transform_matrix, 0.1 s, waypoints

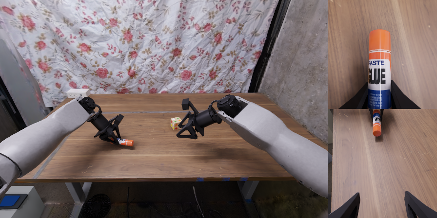R 666 -6 134, 17 77 -62, 98 -21 0, 57. L 708 272 36, -11 -56 -82, -98 18 1, 26. Base. Camera 150 59 549, 85 0 -52, 0 -100 0
right matrix: 0.133 0.977 0.167 0.666 0.603 -0.214 0.769 -0.006 0.787 -0.002 -0.617 0.134; gripper: 0.057
left matrix: -0.136 -0.984 -0.112 0.708 -0.808 0.175 -0.562 0.272 0.573 0.014 -0.820 0.036; gripper: 0.026
base: 0.000 0.000 0.000

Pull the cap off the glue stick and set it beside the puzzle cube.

right matrix: 0.120 0.976 0.180 0.676 0.604 -0.215 0.767 0.008 0.788 0.017 -0.616 0.122
left matrix: -0.144 -0.983 -0.112 0.708 -0.802 0.183 -0.569 0.262 0.580 0.008 -0.815 0.053; gripper: 0.000
base: 0.000 0.000 -0.002
